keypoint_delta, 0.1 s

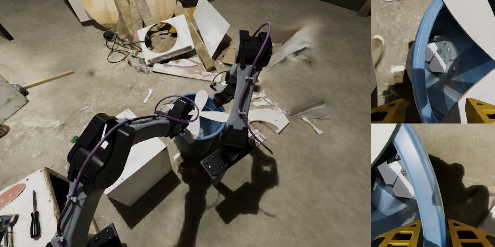R 175 751 622, -29 94 15, 81 16 56, 16. L -46 673 425, 1 85 53, 75 -36 55, 48. Camera 697, -1 84 55, 100 1 0

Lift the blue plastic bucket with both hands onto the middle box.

R519495509519503514493497496 L500500500503498503496501498
